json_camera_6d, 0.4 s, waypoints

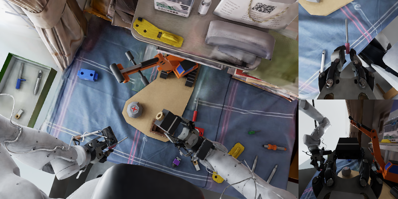R 81 90 973, -70 -54 -47, 55 -83 12, 68. L -164 199 1126, 49 -2 87, 49 83 -26, 11. Camera 1192, 0 -16 -99
{"right": {"position": [0.081, 0.090, 0.973], "rotation": [0.447, 0.177, -0.877, 0.553, -0.825, 0.115], "gripper": 0.068}, "left": {"position": [-0.164, 0.199, 1.126], "rotation": [0.719, -0.554, -0.419, 0.492, 0.832, -0.255], "gripper": 0.011}}

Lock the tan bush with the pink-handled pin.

{"right": {"position": [0.081, 0.090, 0.973], "rotation": [0.447, 0.177, -0.877, 0.554, -0.825, 0.115], "gripper": 0.026}, "left": {"position": [-0.065, 0.195, 1.117], "rotation": [0.522, -0.573, -0.632, 0.287, 0.815, -0.503], "gripper": 0.000}}
